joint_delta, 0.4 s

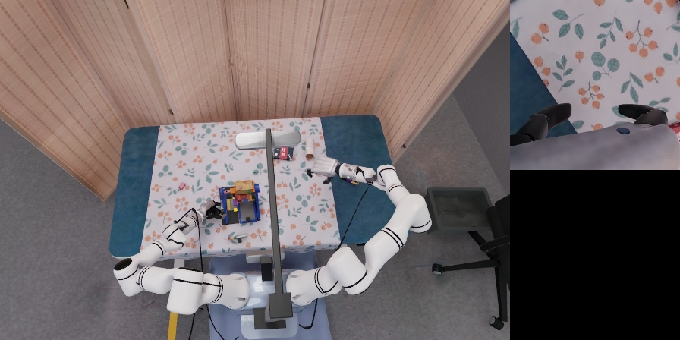R joints 38 -59 31 -66 14 -44 239, 440 -259 183, -15 12 -98, 53 85 2, 52, tips -10 90 130, -21 132 150, -26 82 95, -39 82 75, -56 86 66. L joints -17 -89 -47 -92 -36 16 94, 354 158 56, -7 -97 -21, 87 4 -48, 12, tips 13 96 110, 38 116 137, 39 81 90, 54 82 79, 65 87 60. Camera -110 31 1359, 46 -1 -89, -7 -100 -2

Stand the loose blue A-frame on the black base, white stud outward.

R500500500500500500500497t500499501i500500500 L502484489496516520500488t500500500r500500500
